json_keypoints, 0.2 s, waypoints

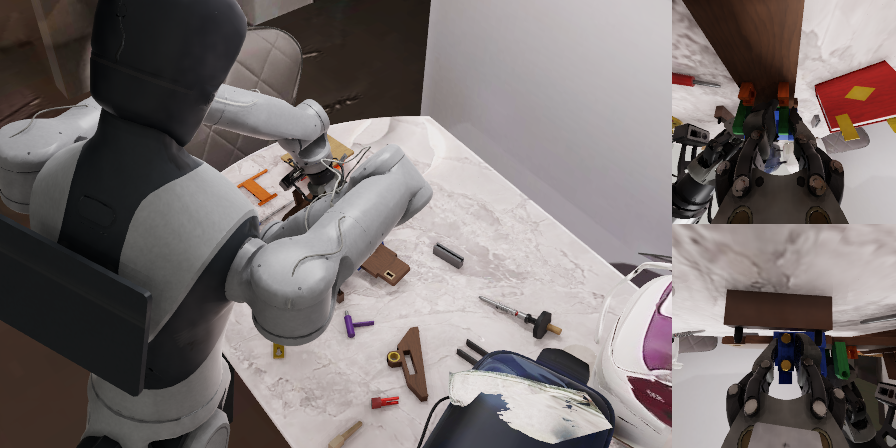R 424 -92 39, 64 -17 -75, 23 97 -2, 21. L 516 -27 72, 5 -35 -94, 96 -25 15, 13. Camera -613 -669 1398, 60 35 -72, 50 -87 0
{"right": {"points": [347.0, -72.2, 128.7, 419.3, -112.4, 39.4, 428.8, -72.3, 38.6]}, "left": {"points": [509.5, 14.5, 184.6, 531.7, -31.5, 74.8, 500.0, -23.2, 69.9]}}

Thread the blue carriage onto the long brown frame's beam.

{"right": {"points": [347.0, -72.1, 128.8, 417.7, -119.2, 39.6, 430.5, -65.2, 38.5]}, "left": {"points": [509.0, 13.6, 184.5, 524.8, -30.7, 73.7, 505.7, -25.7, 70.8]}}
